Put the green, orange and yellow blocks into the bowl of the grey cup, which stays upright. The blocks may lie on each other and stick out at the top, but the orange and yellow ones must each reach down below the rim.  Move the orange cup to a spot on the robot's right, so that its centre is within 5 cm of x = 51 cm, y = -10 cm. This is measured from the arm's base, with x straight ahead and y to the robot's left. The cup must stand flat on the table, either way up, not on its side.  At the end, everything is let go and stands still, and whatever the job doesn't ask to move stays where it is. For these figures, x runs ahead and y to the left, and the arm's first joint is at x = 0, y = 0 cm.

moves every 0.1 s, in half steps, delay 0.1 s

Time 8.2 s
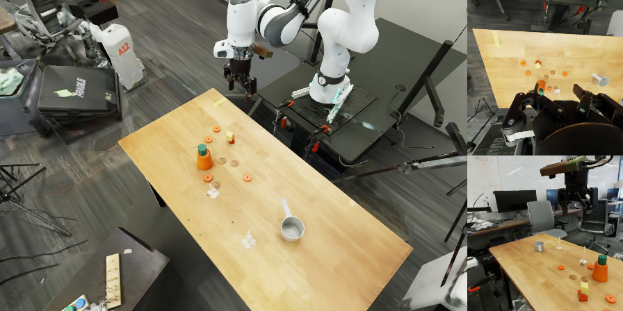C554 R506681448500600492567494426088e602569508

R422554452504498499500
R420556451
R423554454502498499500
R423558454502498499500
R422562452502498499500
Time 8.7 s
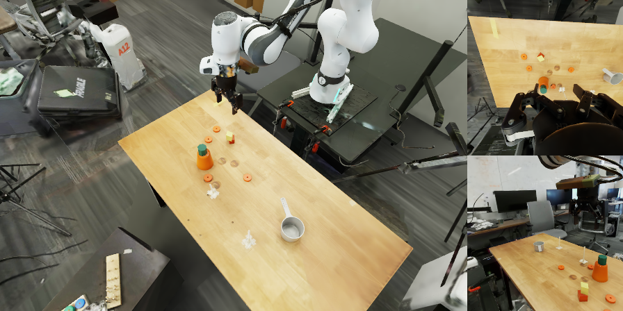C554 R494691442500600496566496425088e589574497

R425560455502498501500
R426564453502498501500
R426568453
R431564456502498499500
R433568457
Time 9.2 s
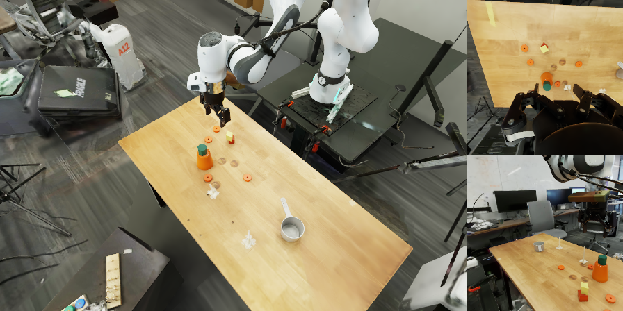C554 R483703435500600499566499425088e577582487

R440566461
R447560465
R452552470500498500500
R465532478
R470528481
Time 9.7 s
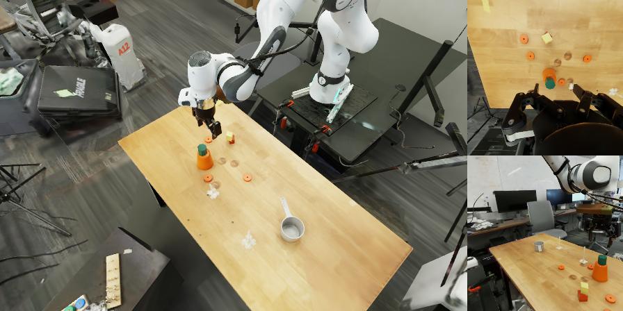C554 R475714431500600501567501426088e569591480

R477524485
R479522486
R480522488
R482520489
R486520490
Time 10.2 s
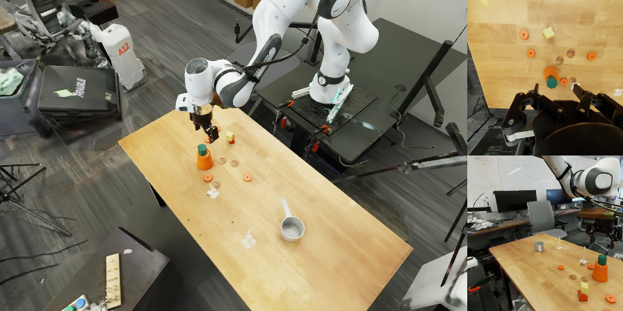C554 R473718429500600502567502426088e566595478

R489520489
R489522489
R491518489
R491512489
R492506492
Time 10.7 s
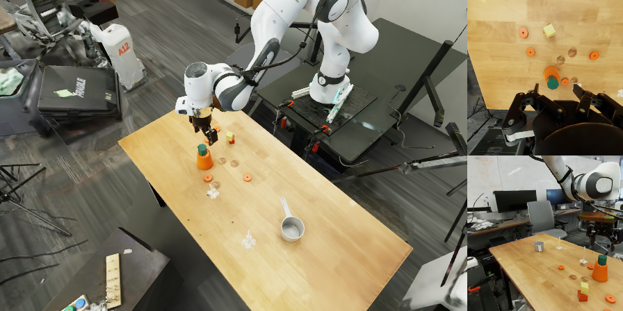C554 R472721429499600502567502426088e565597477

R492502492
R494502492
R494502492
R494502492
R495504495
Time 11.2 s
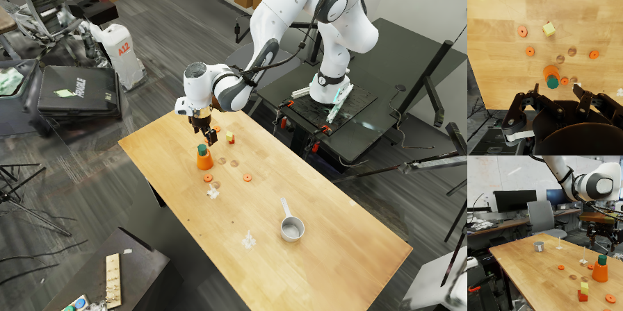C554 R471721428500600501567501426088e564598477

R497502497
hold
hold
hold
hold
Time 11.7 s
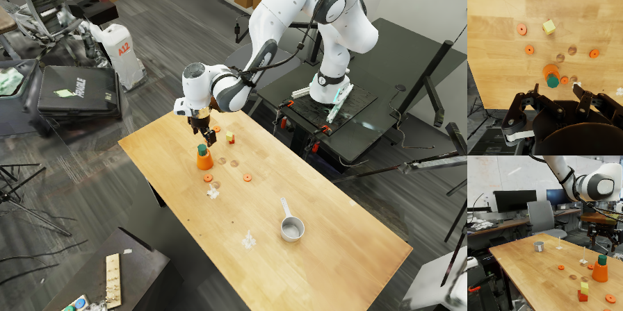C554 R470722428500600500567500426088e563599477

hold
R495510496501490498500
R486520492501480498500
R482532491501468498474
R481542495502462499474
R486536498502470501477
R489532501502474501487
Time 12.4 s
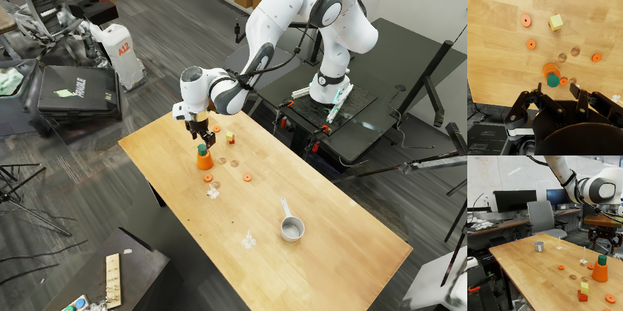C554 R469725426501600499578499437071e561601476

R491526502503476503500
R493522502503478503500
R495520505503480503500
R495516505503486503500
R494516507503490503500
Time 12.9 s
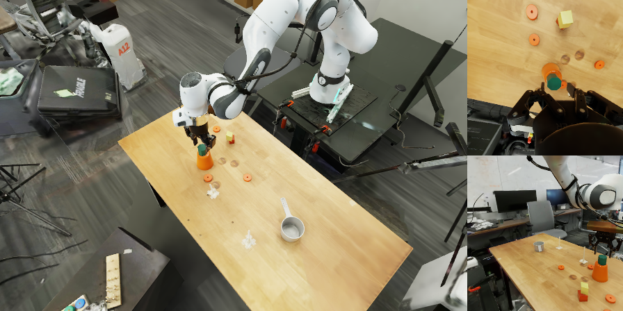C554 R469730426502600498585497447062e559604476

R496516507505494504500
R496518507505496504500
R496514507505496504500
R494508507503496505500
R494504507503496505500
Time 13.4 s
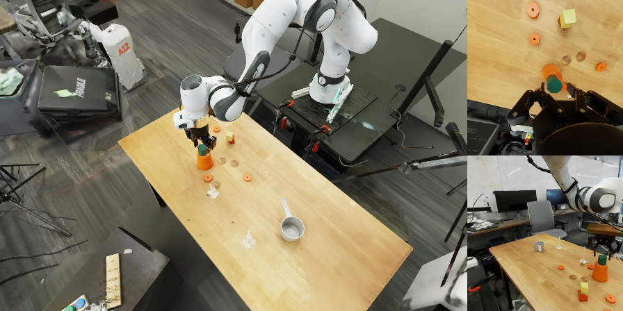C554 R469733426502600499586497449062e558606476

R494502507503498503500
R496500507
R496500507
R498500506
hold
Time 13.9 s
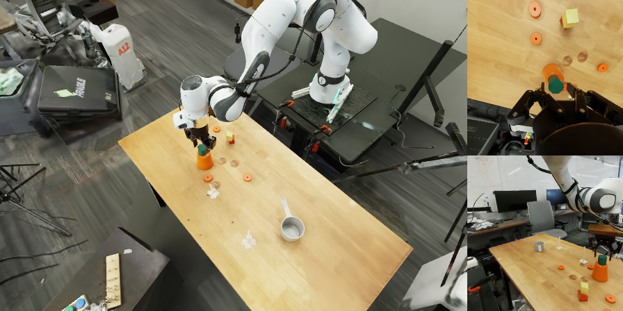C554 R469733427501600499587498451062e558606476

hold
hold
hold
R500500500501502502460
R500500500500502500460
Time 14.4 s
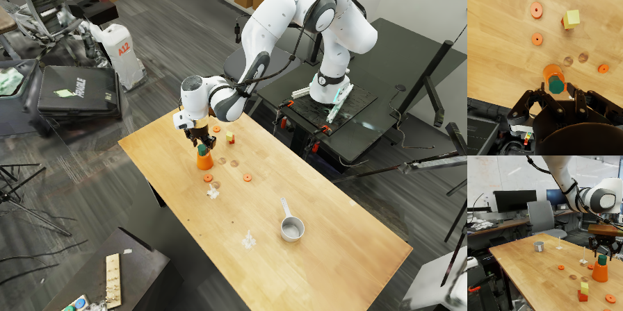C554 R468733427501600500587499451061e557606476

R502500501500500500460
R502500501500500500460
R502500501500500500461
R502500501500500500463
R502500501500500500463
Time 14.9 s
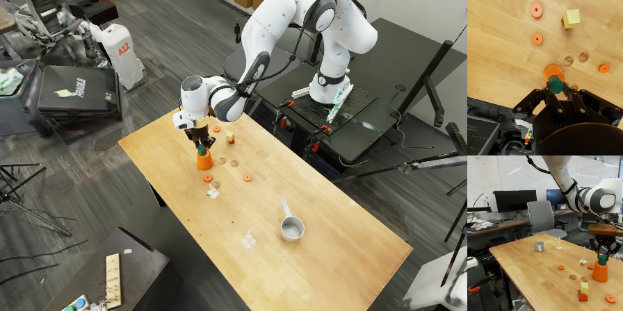C554 R468733427500600500587500451037e558606476

R502500501500500500463
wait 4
R506484502
R510466501
R532456482
R552448462
R567446452
R579454445502496499490
R583462446
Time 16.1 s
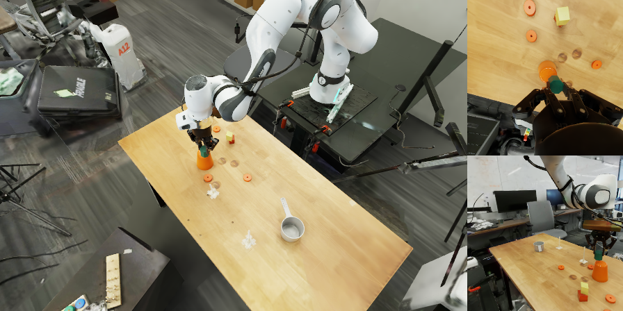C554 R473729421500600499587500451037e561603475

R582468452
R580472451502496499490
R578476451
R575476452
R574478450502496501490
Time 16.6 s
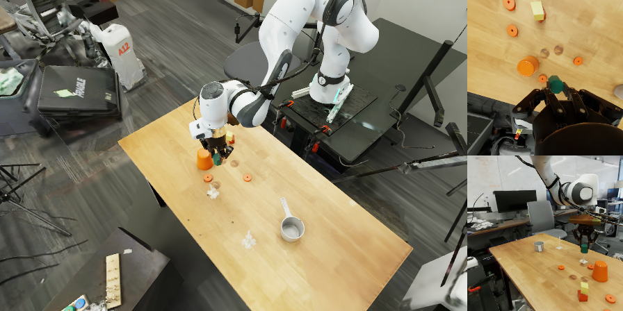C554 R487726408501600499588499453037e567599471

R574480448
R572480449501496502490
R573482447501496502490
R573482447501494502490
R568482448
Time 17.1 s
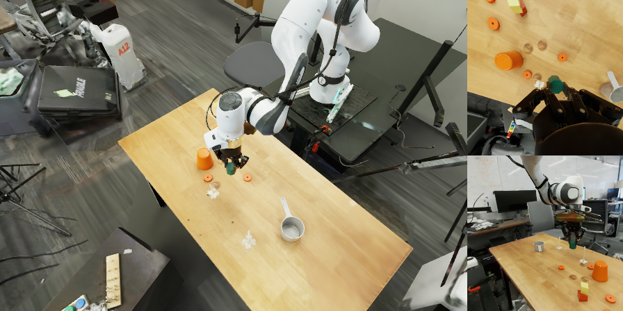C554 R501725396501600500589499455037e572597468

R569482446500496500490
R569482446500496500490
R566484448502496501490
R567484446501494502490
R567484444
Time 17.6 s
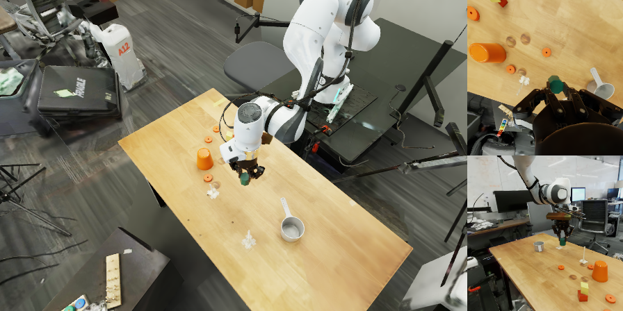C554 R514725384501600500591499458037e577597464

R563486443502496501490
R563486438502496501490
R561488436502496501490
R559492437502496501490
R559498435
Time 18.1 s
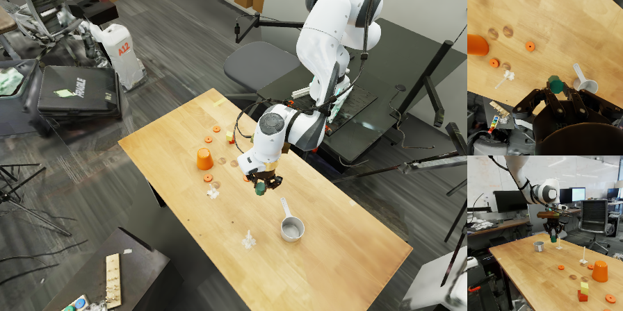C554 R528724373501600499592499461037e582597461

R557504435504496501490
R555506434504496501490
R558510433506496500490
R558512431506496500490
R556512432506496500490
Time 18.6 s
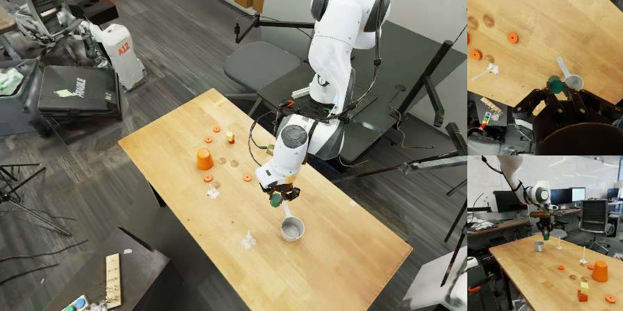C554 R542724361500600498593499464037e586599456

R554516432506496500490
R550520437
R543522443
R534520451
R517514467
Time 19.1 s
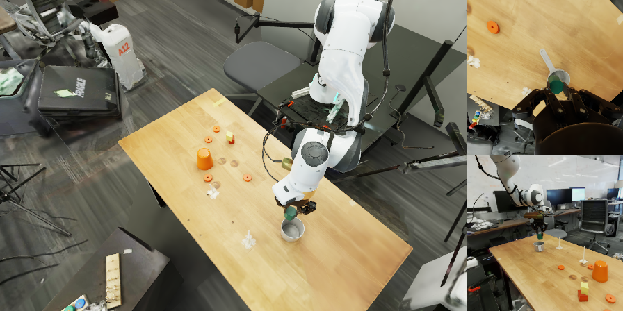C554 R553728350500600498594499466037e590605450

R509514475
R505514481
R505516483
R507516483
R506514485
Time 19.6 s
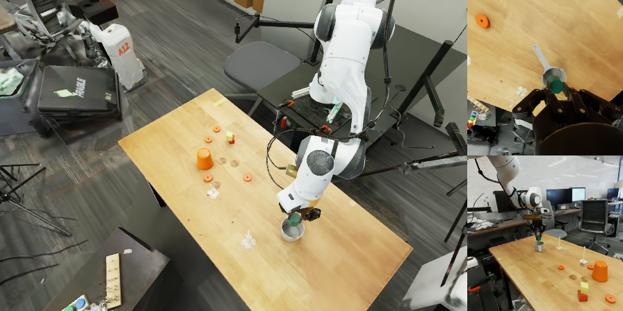C554 R556731347501600498594499465037e590609447

R503514488
R500516492
R498516493
R498514493
R496508493
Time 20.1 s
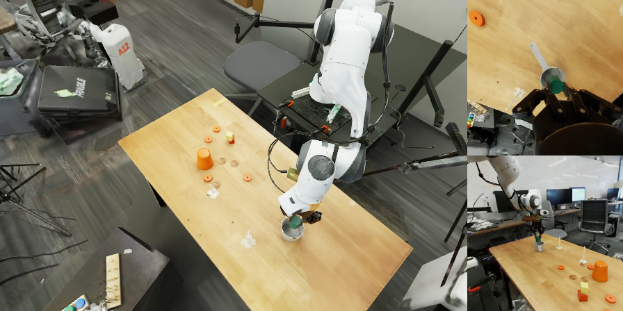C554 R558734346501600499594499465037e590611446

R496502493
R496500493
R498498493
R497498495
R499500498
